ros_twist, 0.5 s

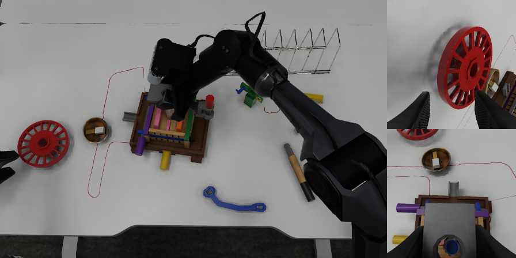R 382 63 176, 6 60 -80, 99 -12 -1, 44. L 260 415 65, 57 -47 -67, 53 -41 74, 41. Camera -7 -10 853, 42 1 -91, 2 -100 -1

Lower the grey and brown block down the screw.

right_twist: {linear: {x: -0.001, y: 0.001, z: -0.024}, angular: {x: 0.00, y: 0.00, z: 0.00}}
right_gripper: {position: 0.000}
left_twist: {linear: {x: 0.000, y: 0.000, z: 0.000}, angular: {x: 0.00, y: 0.00, z: 0.00}}
left_gripper: {position: 0.042}
